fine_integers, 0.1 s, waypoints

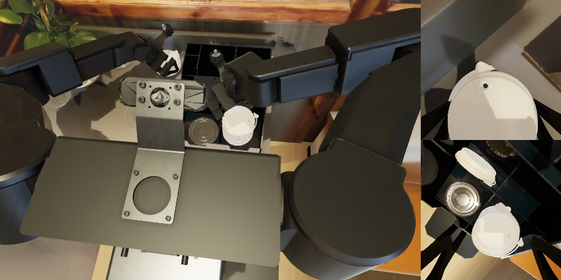R 426 -57 162, 15 14 -98, 62 -79 -2, 98. L 653 184 29, 37 -36 -86, -68 -73 1, 89. Base. Camera 56 -84 773, 39 11 -92, 12 -99 -7
42574,-5723,16157,-28779,-9931,-2938,9823,65260,18417,2875,26515,-10345,7335,8866,0,0,0

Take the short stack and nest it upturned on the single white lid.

43067,-2709,17445,-26254,-10847,-6574,9960,62639,18444,7301,25277,-8862,7148,8568,-2,1,5
